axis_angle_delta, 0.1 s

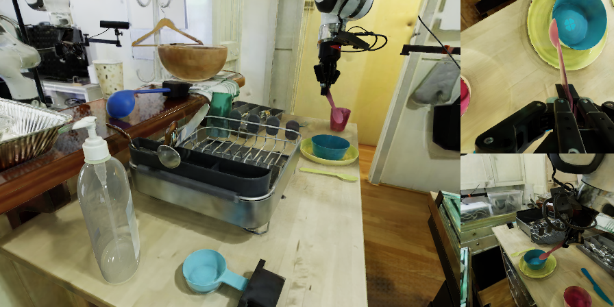R 466 -377 176, -10 36 -93, 50 82 26, 4. Camera 392 585 378, 37 -81 -45, -91 -42 2

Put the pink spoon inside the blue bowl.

position: 0.0 3.6 -1.2; rotation: 0.90 0.26 0.34 6.0; gripper: 0.0
